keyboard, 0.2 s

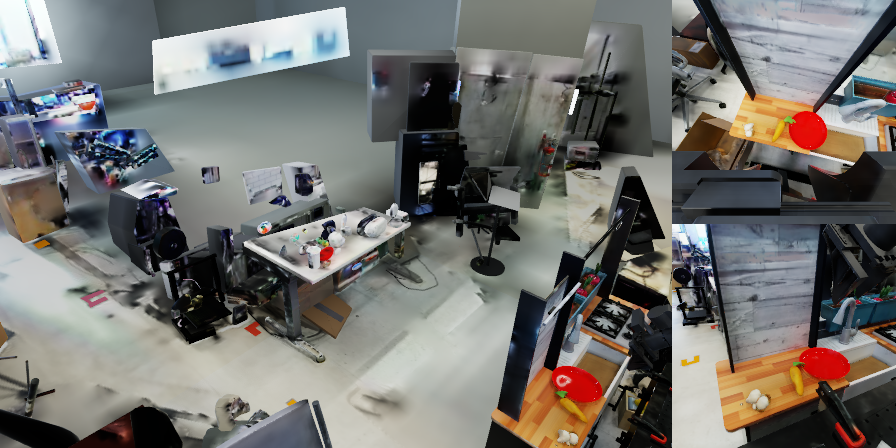R 996 1135 1096, -54 77 35, 53 -1 85, 73. Camera 1551, 0 49 87, 100 0 0

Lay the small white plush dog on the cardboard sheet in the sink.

> a32 f39 s17 k1 q4 l2
